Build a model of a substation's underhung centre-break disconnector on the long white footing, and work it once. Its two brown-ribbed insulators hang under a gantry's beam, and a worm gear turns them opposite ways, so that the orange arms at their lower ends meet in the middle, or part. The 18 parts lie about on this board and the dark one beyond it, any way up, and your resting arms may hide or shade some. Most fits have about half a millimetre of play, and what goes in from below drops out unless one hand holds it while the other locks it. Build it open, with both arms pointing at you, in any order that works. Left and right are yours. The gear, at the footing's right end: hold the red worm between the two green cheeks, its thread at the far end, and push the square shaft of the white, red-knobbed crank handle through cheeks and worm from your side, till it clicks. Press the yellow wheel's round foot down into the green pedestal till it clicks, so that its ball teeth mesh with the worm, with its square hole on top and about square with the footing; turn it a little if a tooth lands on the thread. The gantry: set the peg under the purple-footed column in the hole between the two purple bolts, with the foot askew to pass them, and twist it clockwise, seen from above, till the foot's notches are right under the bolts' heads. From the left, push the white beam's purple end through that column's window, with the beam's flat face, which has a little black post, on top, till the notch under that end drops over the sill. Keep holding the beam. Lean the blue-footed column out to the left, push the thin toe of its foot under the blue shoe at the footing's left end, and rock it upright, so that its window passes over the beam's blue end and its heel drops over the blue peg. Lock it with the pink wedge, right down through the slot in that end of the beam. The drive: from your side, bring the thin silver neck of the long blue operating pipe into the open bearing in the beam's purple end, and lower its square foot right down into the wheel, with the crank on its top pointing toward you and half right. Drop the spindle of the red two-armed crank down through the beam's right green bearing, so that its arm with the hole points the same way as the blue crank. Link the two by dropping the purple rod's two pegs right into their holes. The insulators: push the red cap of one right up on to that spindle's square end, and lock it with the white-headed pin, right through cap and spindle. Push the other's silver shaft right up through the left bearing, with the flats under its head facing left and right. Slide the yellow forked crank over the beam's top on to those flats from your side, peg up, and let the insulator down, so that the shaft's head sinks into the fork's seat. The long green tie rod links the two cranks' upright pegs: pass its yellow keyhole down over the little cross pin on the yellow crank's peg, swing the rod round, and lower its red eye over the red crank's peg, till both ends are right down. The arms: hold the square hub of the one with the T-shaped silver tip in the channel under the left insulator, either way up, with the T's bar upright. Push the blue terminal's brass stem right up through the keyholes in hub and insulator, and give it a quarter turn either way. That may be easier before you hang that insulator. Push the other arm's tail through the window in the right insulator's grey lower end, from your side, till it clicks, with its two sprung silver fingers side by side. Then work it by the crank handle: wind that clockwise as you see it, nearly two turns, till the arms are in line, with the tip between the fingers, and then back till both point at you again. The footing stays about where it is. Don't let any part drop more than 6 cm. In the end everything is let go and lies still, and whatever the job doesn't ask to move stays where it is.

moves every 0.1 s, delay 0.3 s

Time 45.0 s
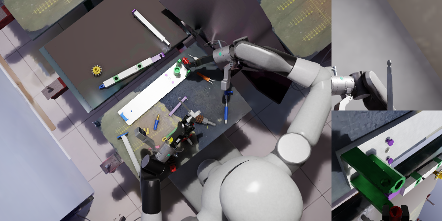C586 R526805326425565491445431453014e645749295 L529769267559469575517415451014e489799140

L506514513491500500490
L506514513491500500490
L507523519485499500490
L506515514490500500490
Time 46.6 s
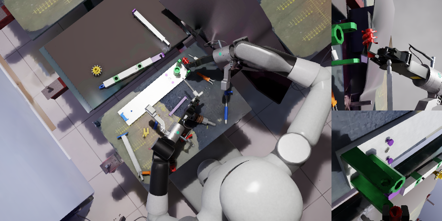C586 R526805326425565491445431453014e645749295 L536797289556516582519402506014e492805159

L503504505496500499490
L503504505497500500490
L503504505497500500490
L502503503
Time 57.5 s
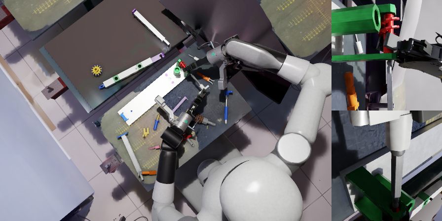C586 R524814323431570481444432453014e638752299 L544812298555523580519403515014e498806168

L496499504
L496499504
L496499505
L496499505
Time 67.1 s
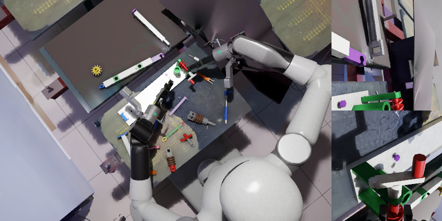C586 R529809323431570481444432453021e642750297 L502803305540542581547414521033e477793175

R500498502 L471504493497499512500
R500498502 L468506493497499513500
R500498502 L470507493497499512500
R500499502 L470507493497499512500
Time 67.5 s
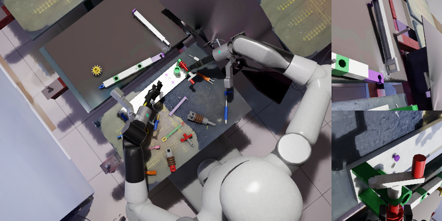C586 R529809323431570481444432453021e642750297 L489802303529550581561424524033e473790174

L468509493497498513500
Re501494500 L470509493497498512500
Re501494501 L472511493496499511500
L468513492496499513500
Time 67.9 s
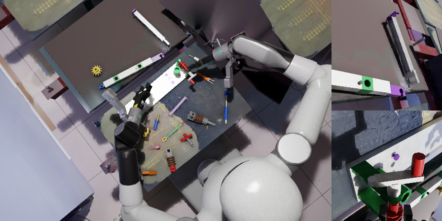C586 R529808324431570481444432453021e642749297 L475803301517556581572437528033e469786173

L470512493497498512500
L471514492496498511500
L468515492496498512500
L469514492496499512500
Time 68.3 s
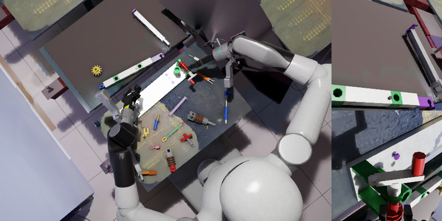C586 R529808324431570482444432453021e642748297 L462805300504559580581451532033e466783171

L471516493496499511500
L469517493496498512500e498499497
L471518492496498511500
L485514494497499505500
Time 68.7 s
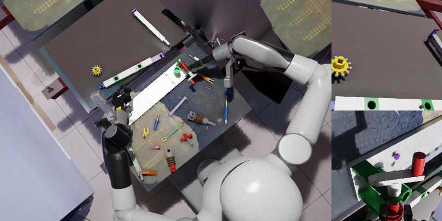C586 R529808324431570482444432453021e642748297 L449808298492561579587466535033e464781170

L488515494497499505500
L486514495498499506500
L487515494497499505500
L489514494497499504500
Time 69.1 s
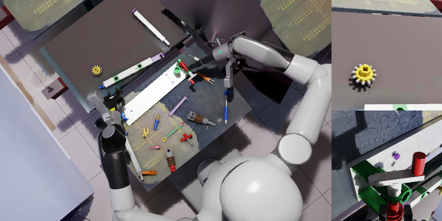C586 R529808324431570482444432453021e642748297 L440811297483561578590477538033e463780169

L491512495498500503500
L492511495497500503500
L493510495497499503500
L494510496498499503500
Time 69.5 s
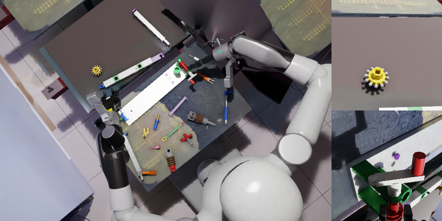C586 R529808324431570482444432453021e642748297 L435814296479560577590482539034e463779169

L494511495498500502500
L496512495497500502500
L497510495497500502500
Re501495500 L500507497
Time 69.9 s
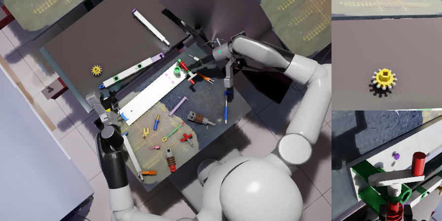C586 R529808324431570482444432453021e642748297 L433815296476560577591486540034e462779169

Re501495500 L500507497
L500507497
L501507496
L501507496
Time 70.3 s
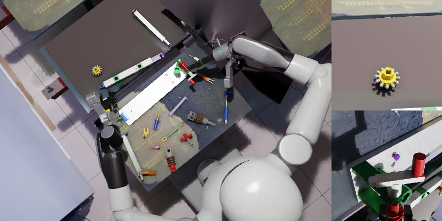C586 R529809324431570482444432453021e642748297 L431816296475560576591487540034e462779169

L501507497
L501507497
L501507496
L501507496
L501507497
L501507497
L501507497
L496504510496501500500
L490502524493502501500
L488495533494502502500
L493496520496501502500
L493498519496501502500
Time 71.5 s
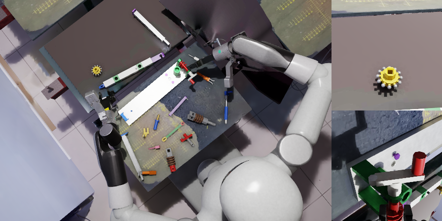C586 R529808324431570482444432453021e642747297 L429817300476563574591490539034e462777174

L489500524494502502500
L490496529494502501500
L492496521495501501500
L494501515497501501500
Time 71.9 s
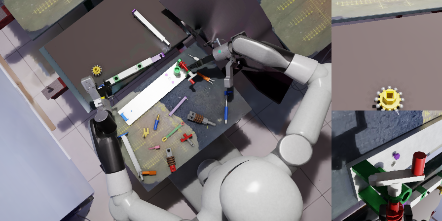C586 R529808324431570482444432453021e642747297 L425815310476567571593494537034e463771188

L494506513497501501500
L495508511497500501500
L496506509
L498505504
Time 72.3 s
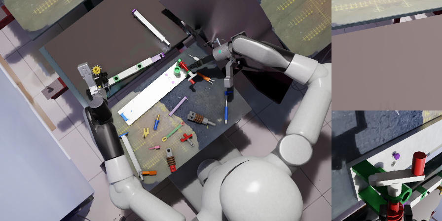C586 R529808324431570482444432453021e642747297 L422814318476569568593497536034e466763200

L498506502
L498507503
L499509503
L499508503
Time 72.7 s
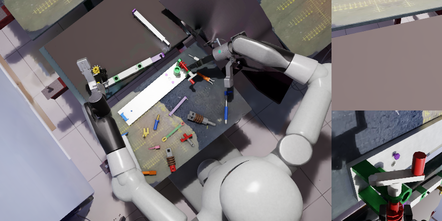C586 R529808324431570482444432453021e642747297 L421815322476569568593497536034e470760207

L499508502
L499506501
L499505500
L499503499499500500467
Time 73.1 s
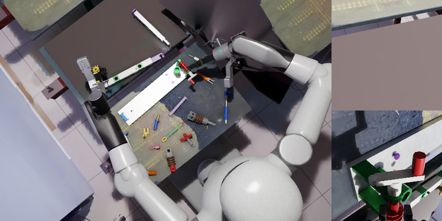C586 R529808324431570482444432453021e642747297 L420817323476570568593497536034e473758211

L500503498499500500467
L500503498499500500479
L500504497498500500482
L499504497498500500482
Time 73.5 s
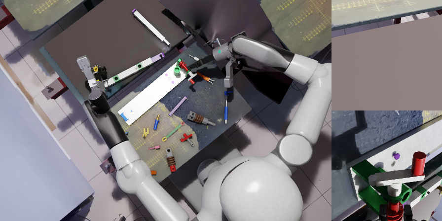C586 R529808324431570482444432453021e642747297 L420817324476569568593497536020e475757213

L500503498499500500482
L500503498
L500504498
L500505497
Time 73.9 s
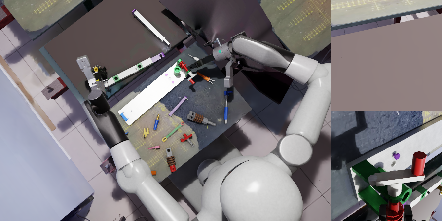C586 R529808324431570482444432453021e642747297 L420817324476570568593497535020e475757213

L500505497
L500505497
L500505497
L500505497
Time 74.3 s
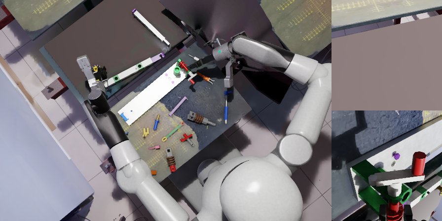C586 R529808324431570482444432453021e642747297 L420817324476570568594498535020e475757213

L500505497
L500505497
L500505497
L500504497
L500502498
L500502499
L500502499
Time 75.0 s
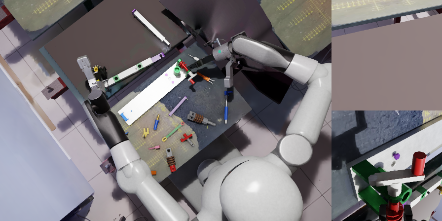C586 R529808324431570482444432453021e642747297 L420818324476570567593498535020e475757213

L500502499
L500502499
L500502499
L500502499
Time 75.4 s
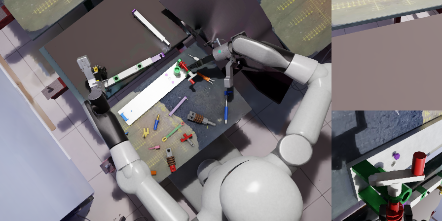C586 R529808324431570482444432453021e642747297 L420818324476570567593497536020e474757212

L500502499
L500502499
L500502499
R493482506507502499500 L501488499
R485464512514504498500 L503475499
R480451514517503499500 L519467501501507501490
R480451514517503499500 L535465502501514501490
R486470506510501500500 L539475500501515500490
R493488499503499501500 L535483500501513501490
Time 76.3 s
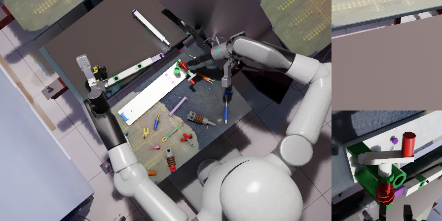C586 R525798329433574496439442446021e641745298 L424810323478571567595498532020e471757208

L533488499500512501490
L534489499500512500490
L534489499500512501490
L532488500500512501490
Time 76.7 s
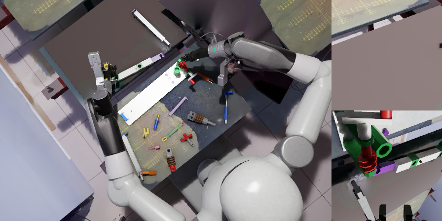C586 R522790330432574504438446442021e640742299 L439803324492570571599498513020e465757202

L534489501501513501490
L533490500501513501490
L533492500500512501490
L532492500500512501490
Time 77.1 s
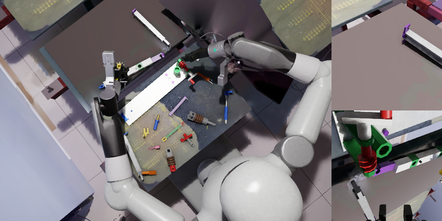C586 R522790330432574503439446442021e640742299 L453799323505570571600498495020e463756200

L535493500501513501490
L534493501501512501490
L534495501501512501490
L536496501501513501490
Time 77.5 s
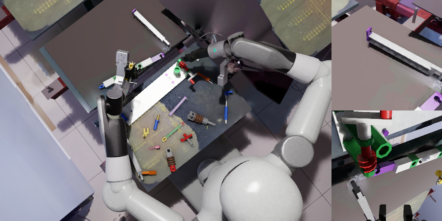C586 R522790330432574503439446442021e640742299 L467797323517570569597498478020e463754200

L535497500500512501490
L535498500500512501490
L537499501501513501490
L535500501501512501490
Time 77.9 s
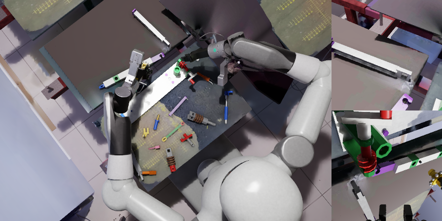C586 R522790330432574503439446442021e640742299 L481796323528570565592498462020e464752201

L534502500500512501490
L535503500500513501490
L532503501501512501490
L519501501501507501490
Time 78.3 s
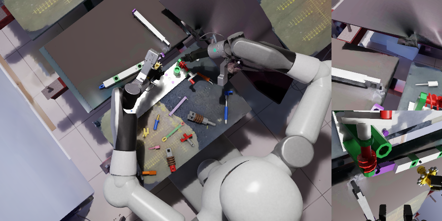C586 R522790330432574503439446442021e640742299 L496797322539570559584499446020e466751205

L515503500500505501490
L516504500500506501490
L517504500500506500490
L513503501500505500490
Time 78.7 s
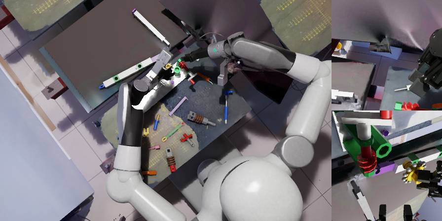C586 R522790330432574503439446442021e640742299 L505799322546570555577499436020e469750208

L510503501501504501490
L509502500501503501490e504504503
L508501500500503500490
L510501500
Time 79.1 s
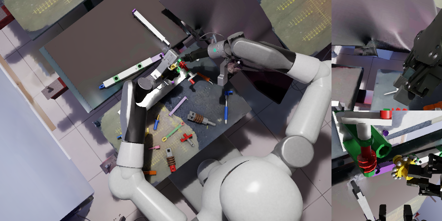C586 R522790330432574503439446442021e640742299 L511800323549570551572500431020e471751211

L508502501500502500490
L507502500500503501490
L505501499
hold
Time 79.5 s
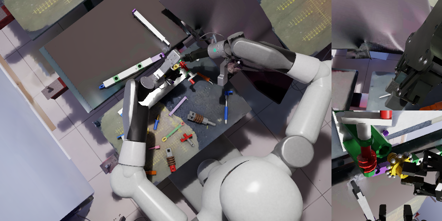C586 R522790330432574503439446442021e640742299 L513801323551570550570499429020e472751212

hold
hold
hold
hold
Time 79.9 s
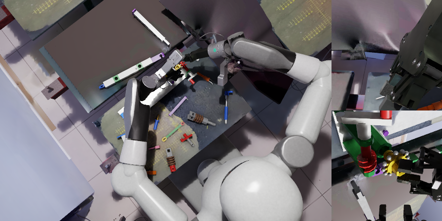C586 R522790330432574503439446442021e640742299 L515802322552571548569499427020e472751212

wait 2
L500503501500502498490
L500506501499504497490
L499507500499503498490
L500506500
L501505500
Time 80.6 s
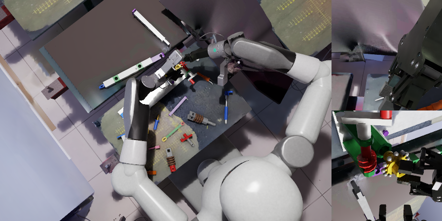C586 R522790330432574503439446442021e640742299 L514802322555570547566498425020e473751213

L502506499
L501507499
L501505500
L501503500
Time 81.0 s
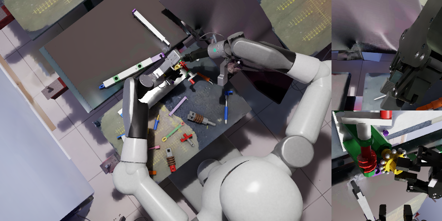C586 R522790330432574503439446442021e640742299 L514804323555569546566498424020e474752214

L500502500
L500502499
L500502499
L500502500
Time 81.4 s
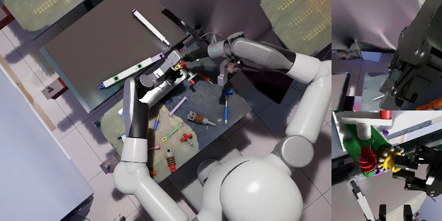C586 R522790330432574503439446442021e640742299 L515804323555569546565498424020e475752214

L500502500
L500502499
L500502499
L500502500
L500502500
L500502499
L500502499
L501506499499503500490
L501509499499506500490
L500509500499506500490
L500507500499504499490
L501506500499503500490
L501507500499503500490
L501507500500503500490
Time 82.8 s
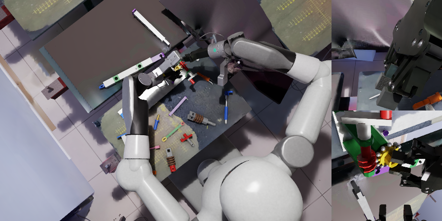C586 R522790330432574503439446442021e640742299 L515807322559569541559497420019e478752217

L500504500
L500503500
L501503500
L501503500
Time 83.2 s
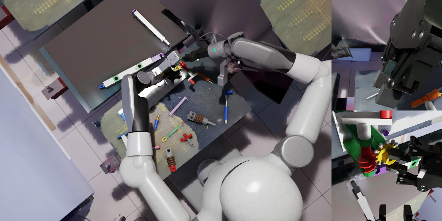C586 R522790330432574503439446442021e640742299 L515808322561569539556497417019e481752219

L500503500
L500503500
L501503499
L501503499
L501503500
L501503500
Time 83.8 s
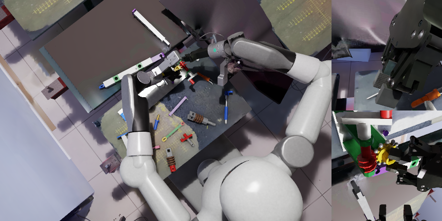C586 R522790330432574503439446442021e640742299 L515808322561569539556497417019e481752219

L500503500
L500503500
L500503499
L500501500
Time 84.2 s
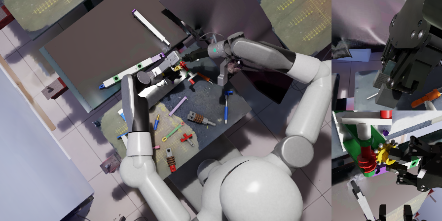C586 R522790330432574503439446442021e640742299 L515808322561569539556497417019e481752219

L501500500
L500500500500500500514
L500500500500500500508
L501501500500500500506
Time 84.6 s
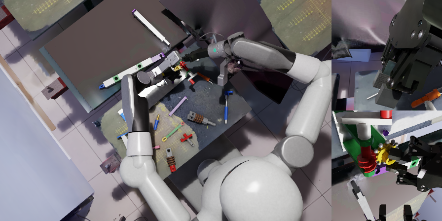C586 R522790330432574503439446442021e640742299 L515808322561569539556497417019e481752219

hold
hold
hold
hold
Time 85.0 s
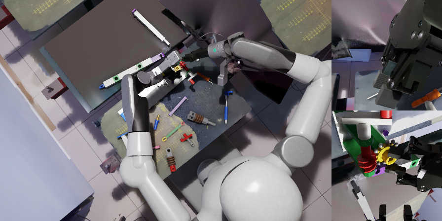C586 R522790330432574503439446442021e640742298 L515808323561569539556497417027e481752219

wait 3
R509488512496507501513
R517476523492514503513
R520470531491517504509
R519473529491516504500
R515477526491516504500
R513481523491517504500
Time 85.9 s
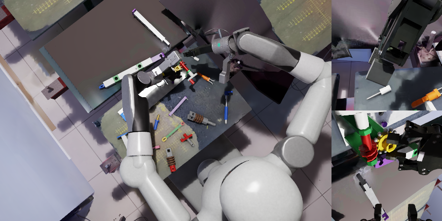C586 R527783336431572506433439458033e642741297 L515809323561569539556497417027e481752219

R511484521491516504500
R510486520491516504500
R508488519490516504500
R507489517490516504500
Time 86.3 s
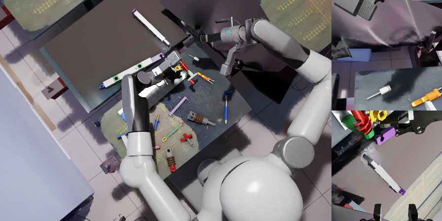C586 R532775346429570513429431483033e645740296 L515809323561569539556497417027e481752219

R506491516490516504500
R505492515491516504500
R505493514491516504500
R504494513490515504500
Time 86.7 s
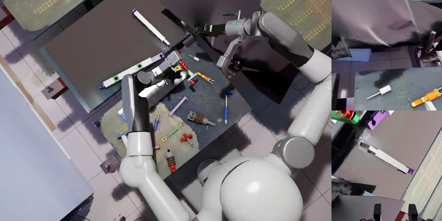C586 R534771352429568519433427510033e646739296 L515809323561569539556497417027e481752219

R502496512490515503500
R500497511490516503500
R498498509490515504500
R498500509490515504500
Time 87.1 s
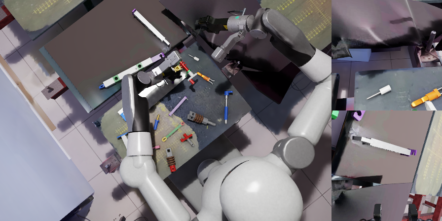C586 R536769358431567526442427536033e645739296 L515809323561569539556497417027e481752219

R497502509490516504500
R496504507490515504500
R494506505490515503500e491507504
R494507505490515503500e490508505
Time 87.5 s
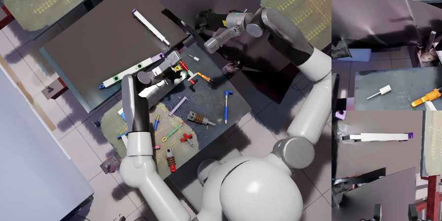C586 R535768362434568532457431558033e643739297 L515809323561569539556497417027e481752219

R492510503490515504500
R492511504490515504500
R490512502490514503500
R490513502490515503500
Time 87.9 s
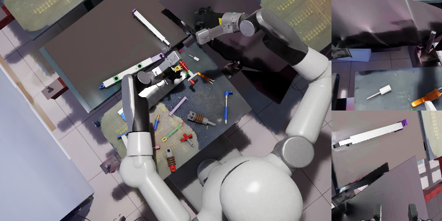C586 R533770365438569537477438575033e639741299 L515809323561569539556497417027e481752219

R488514500489515504500
R488515499489515504500
R487517499490515503500
R485518498490515503500
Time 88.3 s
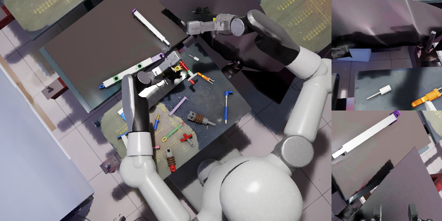C586 R529775366442571541499450586033e634743301 L515809323561569539556497417027e481752219

R484520497489514503500
R483522496489514504500
R482524495489515504500
R481526493489515503500
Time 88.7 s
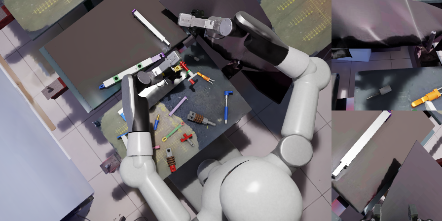C586 R524780367448574543521463590033e626748303 L515809323561569539556497417027e481752219

R479528491489515503500
R478528491489515504500
R479528492491514503500
R479528490491512502500
